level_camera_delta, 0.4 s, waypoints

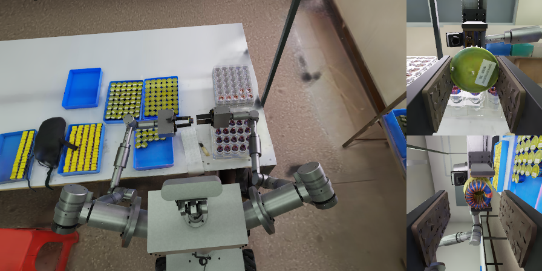R -45 1117 680, -100 0 -9, 0 100 0, 41. L -101 1126 675, 100 0 8, 8 0 -100, 33. Camera 1315, -2 89 46, 100 2 0

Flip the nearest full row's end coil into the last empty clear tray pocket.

R475507499499500499501 L500500500500500500495
